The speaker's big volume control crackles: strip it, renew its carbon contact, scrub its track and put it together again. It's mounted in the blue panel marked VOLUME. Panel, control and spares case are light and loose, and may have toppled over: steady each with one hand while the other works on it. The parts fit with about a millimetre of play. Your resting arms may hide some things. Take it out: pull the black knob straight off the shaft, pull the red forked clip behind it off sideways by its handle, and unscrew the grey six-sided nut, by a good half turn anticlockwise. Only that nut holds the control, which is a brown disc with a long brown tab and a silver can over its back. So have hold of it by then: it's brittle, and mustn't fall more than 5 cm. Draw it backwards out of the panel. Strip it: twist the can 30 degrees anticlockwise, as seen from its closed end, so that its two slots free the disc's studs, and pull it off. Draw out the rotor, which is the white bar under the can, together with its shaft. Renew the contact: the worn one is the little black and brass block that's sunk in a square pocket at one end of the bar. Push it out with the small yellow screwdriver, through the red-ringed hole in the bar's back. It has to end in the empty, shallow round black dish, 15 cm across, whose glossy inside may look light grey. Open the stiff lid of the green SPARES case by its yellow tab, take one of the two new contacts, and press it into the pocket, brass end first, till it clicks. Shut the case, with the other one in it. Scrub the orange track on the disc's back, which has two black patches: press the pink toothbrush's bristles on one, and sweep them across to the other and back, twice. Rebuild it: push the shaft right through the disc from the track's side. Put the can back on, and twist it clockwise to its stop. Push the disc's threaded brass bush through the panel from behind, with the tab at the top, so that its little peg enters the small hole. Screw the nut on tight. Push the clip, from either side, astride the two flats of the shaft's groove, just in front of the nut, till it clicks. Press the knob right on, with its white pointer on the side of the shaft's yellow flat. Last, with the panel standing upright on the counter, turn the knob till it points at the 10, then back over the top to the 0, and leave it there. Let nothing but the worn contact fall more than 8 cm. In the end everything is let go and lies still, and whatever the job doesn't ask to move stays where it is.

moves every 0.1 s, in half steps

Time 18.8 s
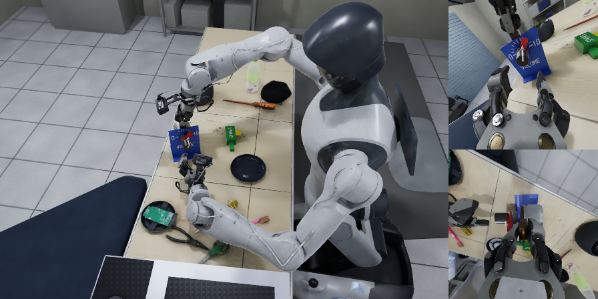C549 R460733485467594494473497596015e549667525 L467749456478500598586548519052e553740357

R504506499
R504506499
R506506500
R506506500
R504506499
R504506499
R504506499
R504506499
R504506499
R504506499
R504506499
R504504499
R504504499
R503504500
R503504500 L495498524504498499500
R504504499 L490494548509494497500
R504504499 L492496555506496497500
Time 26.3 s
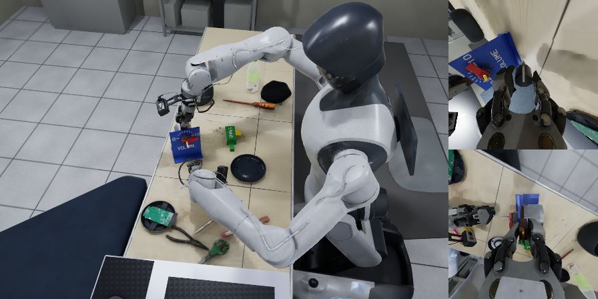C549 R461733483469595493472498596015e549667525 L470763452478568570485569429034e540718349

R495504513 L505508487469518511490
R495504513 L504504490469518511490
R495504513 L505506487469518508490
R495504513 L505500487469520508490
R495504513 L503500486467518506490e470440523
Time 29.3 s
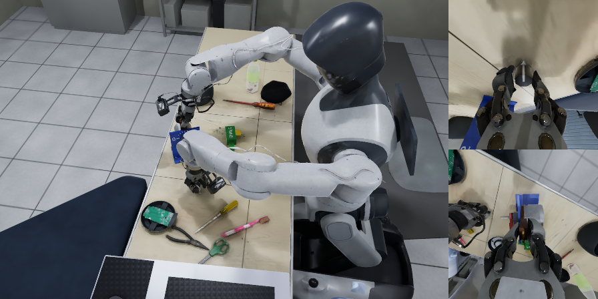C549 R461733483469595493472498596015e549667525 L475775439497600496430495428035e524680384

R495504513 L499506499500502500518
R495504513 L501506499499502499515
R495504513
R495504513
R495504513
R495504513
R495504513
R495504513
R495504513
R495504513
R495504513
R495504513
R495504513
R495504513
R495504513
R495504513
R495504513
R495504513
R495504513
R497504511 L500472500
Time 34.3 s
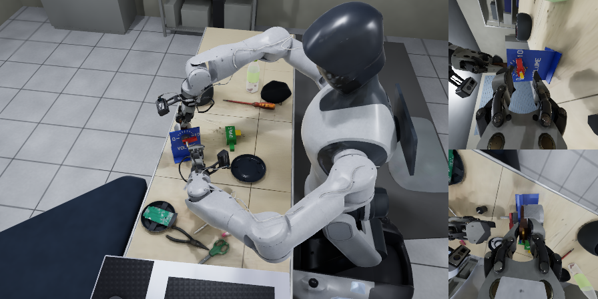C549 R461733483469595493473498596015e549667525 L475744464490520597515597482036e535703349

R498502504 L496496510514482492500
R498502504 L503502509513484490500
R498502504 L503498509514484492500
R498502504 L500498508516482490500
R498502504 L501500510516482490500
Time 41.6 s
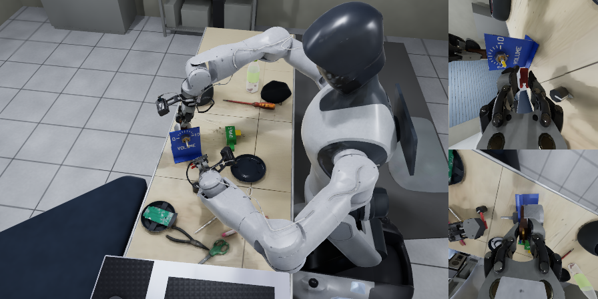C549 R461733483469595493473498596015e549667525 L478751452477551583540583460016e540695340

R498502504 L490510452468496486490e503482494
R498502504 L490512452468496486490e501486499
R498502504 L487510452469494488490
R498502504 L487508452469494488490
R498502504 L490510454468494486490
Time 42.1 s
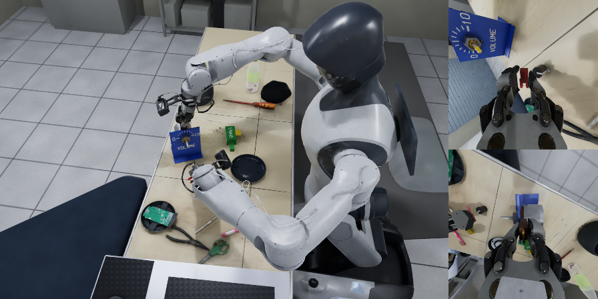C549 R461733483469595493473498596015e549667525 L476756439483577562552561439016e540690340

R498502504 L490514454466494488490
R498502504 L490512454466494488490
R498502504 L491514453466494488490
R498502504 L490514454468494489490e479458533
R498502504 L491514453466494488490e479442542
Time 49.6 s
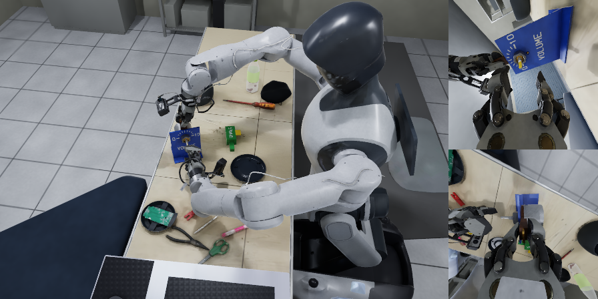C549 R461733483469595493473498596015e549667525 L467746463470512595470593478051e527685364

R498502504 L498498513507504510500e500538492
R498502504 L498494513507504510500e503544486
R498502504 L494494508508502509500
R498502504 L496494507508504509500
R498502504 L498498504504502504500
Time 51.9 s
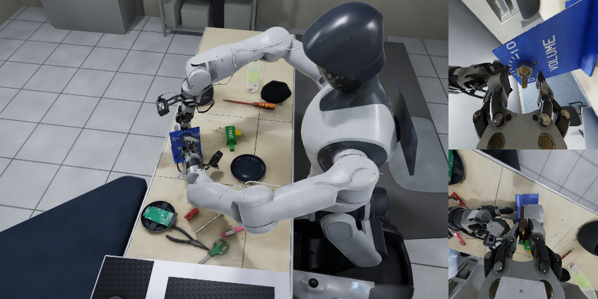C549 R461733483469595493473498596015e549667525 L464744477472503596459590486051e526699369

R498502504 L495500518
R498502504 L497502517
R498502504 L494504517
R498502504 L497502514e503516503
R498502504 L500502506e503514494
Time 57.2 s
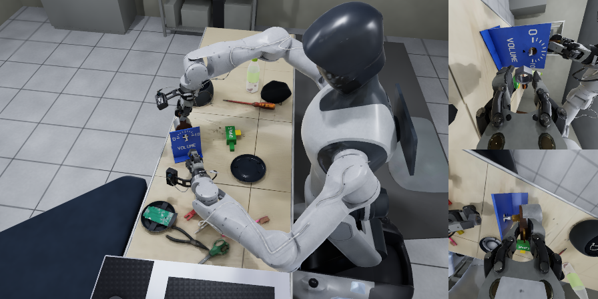C549 R459736494470595494473497596016e550669528 L473751461474520594505402522035e544721347

R493488501 L524512482464506506490
R493488501 L524510482464508506490e500476483
R493488501 L524510482464508506490e499478487
R493488501 L523506484466508508490
R494490500 L523508481464508506490
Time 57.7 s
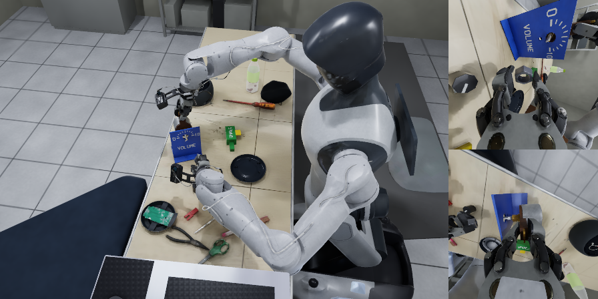C549 R459735494469595494473497596016e550669528 L480755455478549584511415552035e543714343

R496492498 L524512482465510503490
R497496500 L524510482466512505490
L523510481466512505490
L523512481465512503490
L522512482466512502490
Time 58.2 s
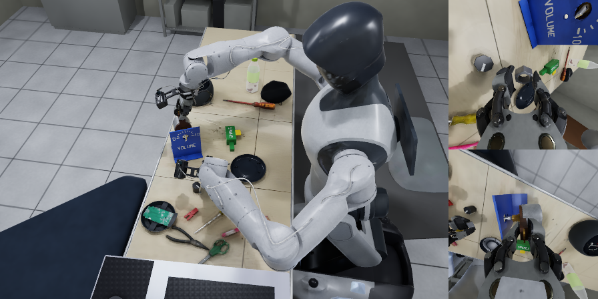C549 R459735494469595494473497596016e550668528 L486758449484573566518436575035e539706344

L523510486466514502490
L523510484465514501490
L524510485466516499490
L523512484466516499490e477474531
L519512482466514499490e477472533
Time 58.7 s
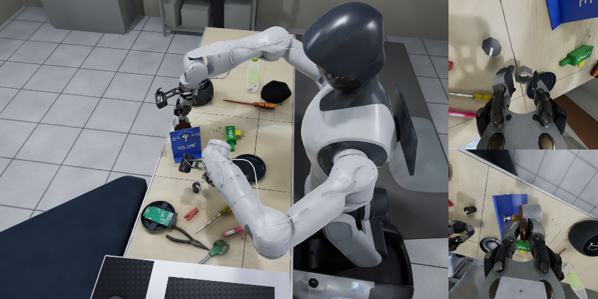C549 R458734494469595494473497596016e550668528 L493761443493591542529462588035e533698350

L520512484468516498490
L520512481468516498490
L519514479466516496490
L519516479466516496490
L517518481466516496490
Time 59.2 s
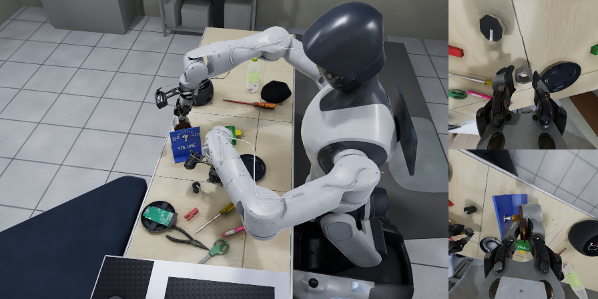C549 R458734494469595494473497596016e550668528 L499765438502599514541487590035e528690360

L510528488477510497490
L503534494489506500490
L502536493493502498490e495494515
L503528497e495488515
L497520497
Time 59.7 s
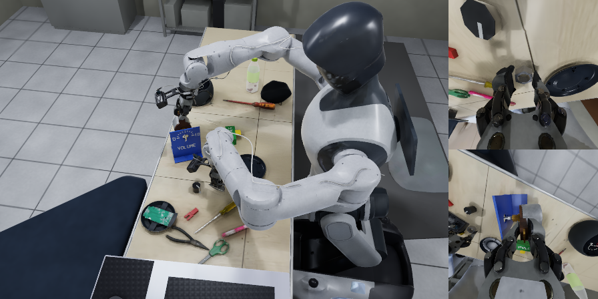C549 R458734494469595494473497596016e550668528 L500771436504600505544494590035e526688366

L496516498
L497516500
L499512499
L499512499
L497514500
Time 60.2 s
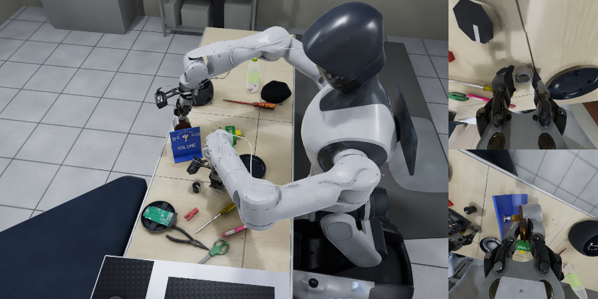C549 R458734494469595494473497596016e550668528 L500774436504600505544494590035e526689366

L497516500e497496508
L497512500e497492508
L497504497
hold
L499502501499502501518
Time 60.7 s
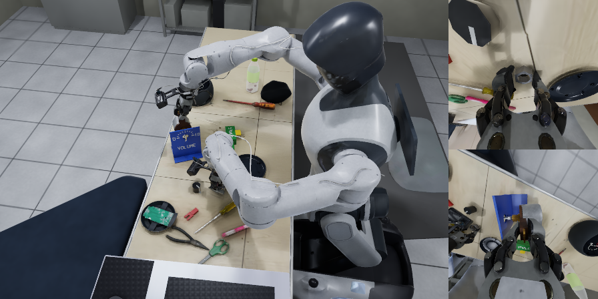C549 R458734494469595494473497596016e550668528 L500776436504600505544494590035e526688367

L499502501499502501518
L497500500499500501515
hold
hold
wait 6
R492498527 L500472500
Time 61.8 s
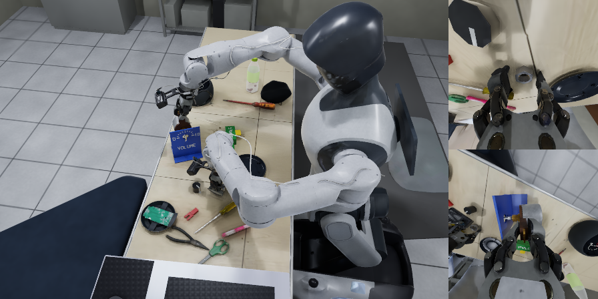C549 R458734495469595494472497596016e550668529 L500775436503600504544495590051e526687367

R486498555 L500442500
R491498558501496510490 L491426508507500502540
R502498540502492517490 L483426514513498502540
R511498517501492513490 L487448510511498500527
R512496510501492513490 L481450515516496502508
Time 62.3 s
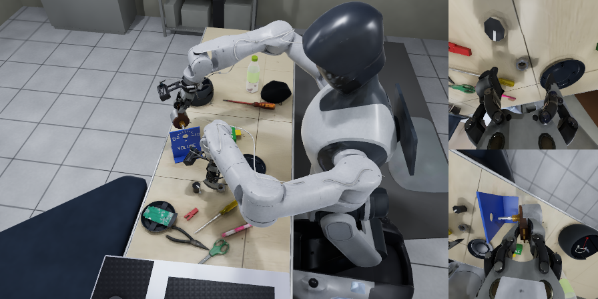C549 R457733504459591493468493594016e555667537 L497761438502599511543489589090e527681364

R514494506502490517490 L474444522520494500500
R520494506504490521490 L465434525523494503500
R515496505501494513490 L478458515516496502500
R515498505503492511490 L478458515516496502500
R513494505504490518490 L474448522520496500500e506486492
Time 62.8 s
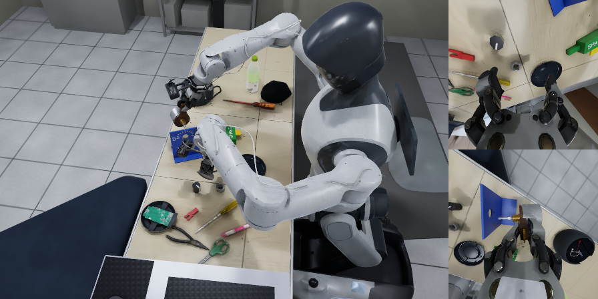C549 R460732504446584491462485591016e562664546 L491748444501596526540476588091e528680361

R518494505505490520490 L465436525524494502500e506486492
R513498505503494511490 L477458514514496503500
R513498502504494513490e521510527 L480458514514496500500
R514494503505492520490e527512535 L474446522520496500500
R518496499502490520490 L465434525524494502500
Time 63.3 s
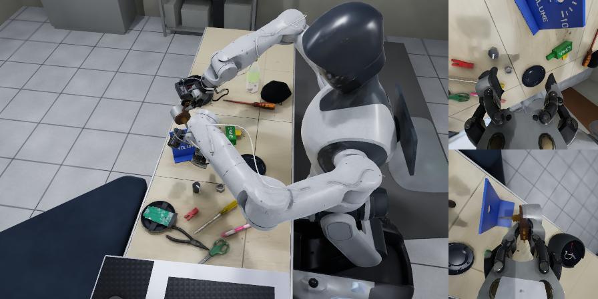C549 R463731505433574490458474587016e568665554 L485736449498591542537462585091e529678360

R513498502503494511490 L478458515514496500500
R513496505504496513490 L480460514514496500500
R513492505505494520490 L475448521520496500500
R518496505507492521490 L468434525524496502500
R514500503505496511490 L478460515514496500500
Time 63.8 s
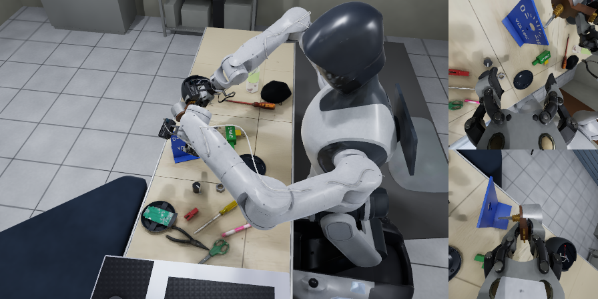C549 R466729506424564489458464583016e574666560 L478723453495584555535450579091e529678360

R513498502505496511490 L480460516516496499500
R511492503508494520490 L477446525521498499500
R517496503507492521490 L468434525523496501500
R514500503504496513490e517516517 L480460516514496500500
R506502503522484506490e507500504 L481460518514498500500e496512510
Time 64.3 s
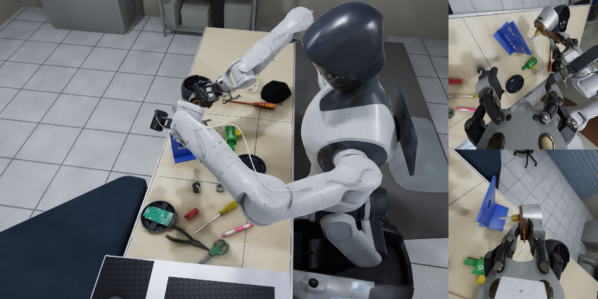C549 R469728506416553488458451577016e578667563 L472712458493575566532439572091e528678362

R500502500542472507490 L475446523521498499500
R500500503551468507490 L470436526524496499500
R500498503532482505490 L481460515516496499500
R498498504544474508490 L496486507
R500502500568456510490
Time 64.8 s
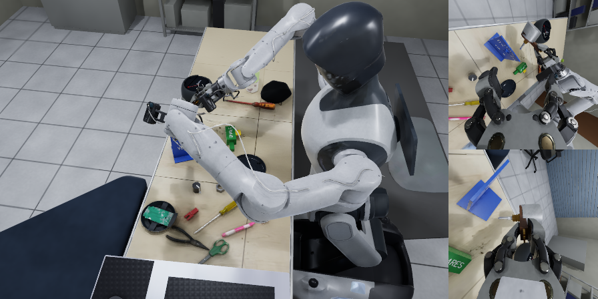C549 R469729507416553487446423536015e578661559 L468703462492566574531431565091e527679364

R500500500578450512490e499468479
R499498501577450515490e499472479
R498500504576452513490
R500500503578450512490
R505492482550470521490
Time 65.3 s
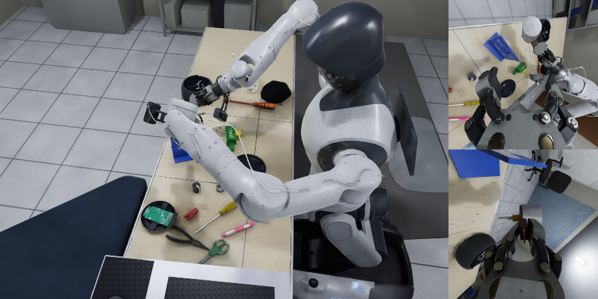C549 R468727508415551485460419457015e577653552 L468703462492566575531430565091e527679364

R509488461523488530490e486500488
R518496444515490530490e476508490
R520498442513492529490
R518496444515494530490
R517496442516494532490
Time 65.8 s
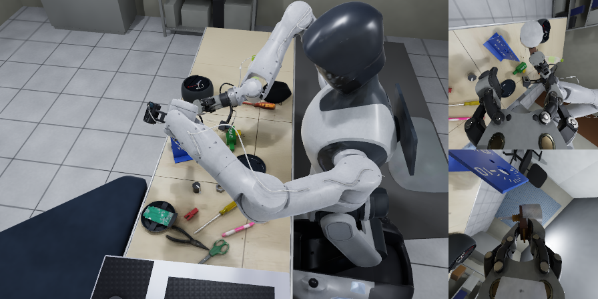C549 R471723496405526485488420442015e571653547 L468703462492566575531430565091e527679364

R517498442518494530490
R518500441516496529490
R512504464510498516490
R511504465508498514490e470518474
R509494469509500521490e467522471
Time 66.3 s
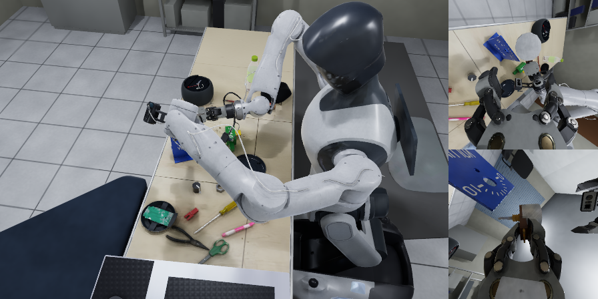C549 R474721485401506485506426433015e561655537 L468703462492566575531430565091e527679364

R509500463509498519490
R505502479505500509490
R503500483505500509490
R503494486505502511490
R503498483505500511490
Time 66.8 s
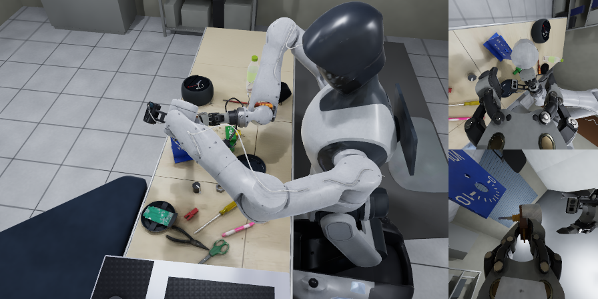C549 R476720480401497485513431429015e556658530 L468703462492566575531430565091e527679364

R502498484504500510490
R500500489504502507490
R502498490504502507490
R503496489504500507490e490518498
R502496490504500507490e490520504
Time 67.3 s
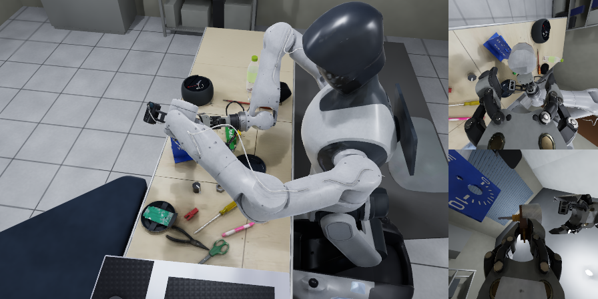C549 R477720476402491484518434427015e553661527 L468703462492566575531430565091e527679364

hold
hold
hold
hold
hold
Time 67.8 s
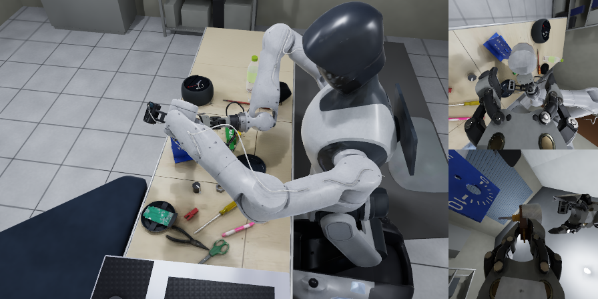C549 R476720476402490485518435426015e552662528 L468703462492566575531430565091e527679365

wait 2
L496514510502498496500
L492528518504496490500
L494534528503496492500
L496532531
L501518521
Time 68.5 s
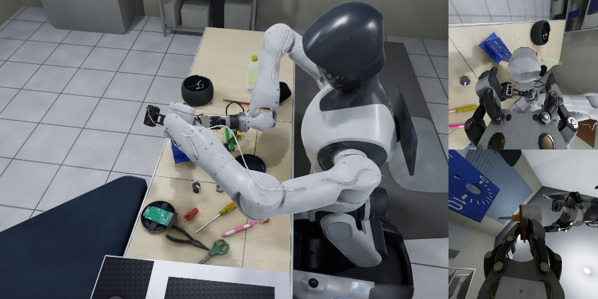C549 R476720476402490485518435426015e552662528 L467709467493565576526428564091e526682368

L501516518
L497518520
L501518516
L500516511
L498514513
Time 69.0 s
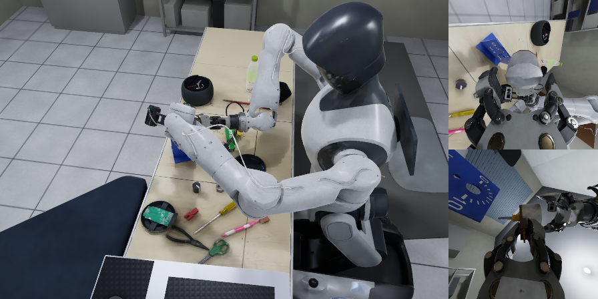C549 R476720476402490485518435426015e552662528 L466712471493564576526427564091e525684370

L500512511
L498508504
L499504501
L499504501499500501460
L499504501499500501460
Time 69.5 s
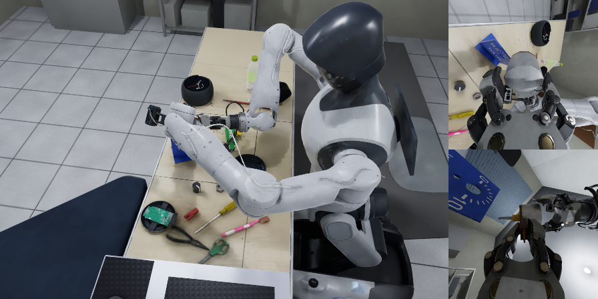C549 R476720476402490485518435426015e552662528 L466712472493564576526427564078e525684371

L500504500497500500460
L500504500499500499460
L500504500500502500460
L500504500500500500460
L500504500499490487490
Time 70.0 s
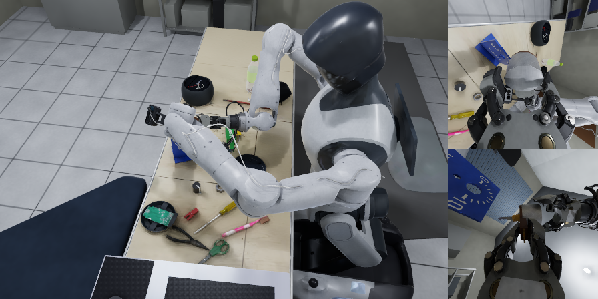C549 R476720476402490485518435426015e552662528 L466712472493564576524427564077e525684371

L500504500499478476490
L499504501502474473490
L501504501502476473490
L500502500502476473490
L500502500502476473490
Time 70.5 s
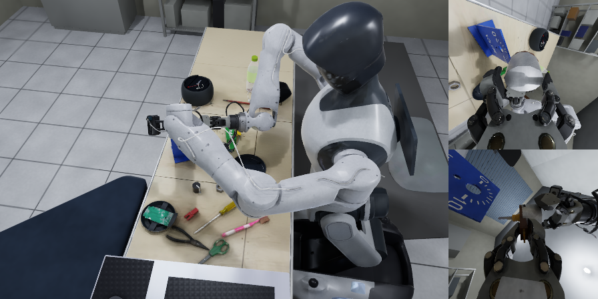C549 R476720476402490485518435426016e552662528 L467712472492565576490424564077e525686371

L501504501502476473490
L500504503502476473490
L500502503502486484490
hold
L500498497
